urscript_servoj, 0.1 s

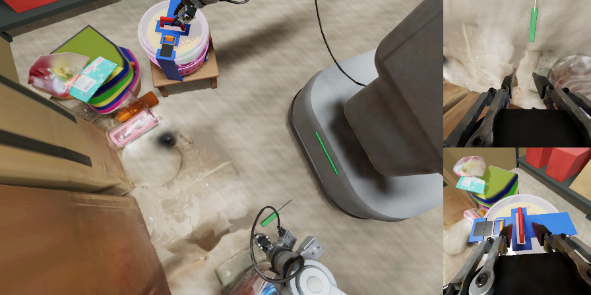R joints -125 33 69 113 88 -19 32, 341 -613 324, 59 -38 -71, -54 -84 0, 44. L joints 22 -34 49 -106 48 -14 56, 365 174 172, 15 -16 -98, -28 94 -19, 39. Camera 418 -16 937, -8 -19 -98, -92 39 0
servoj([-2.1802, 0.5801, 1.1992, 1.9669, 1.5383, -0.3274, 0.5651]) # right
rq_move(144) # right
servoj([0.3858, -0.5913, 0.8473, -1.8531, 0.8413, -0.2475, 0.9823]) # left
rq_move(157) # left

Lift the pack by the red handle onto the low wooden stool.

servoj([-2.2545, 0.6659, 1.3123, 2.0796, 1.5336, -0.3858, 0.5854]) # right
rq_move(143) # right
rq_move(154) # left
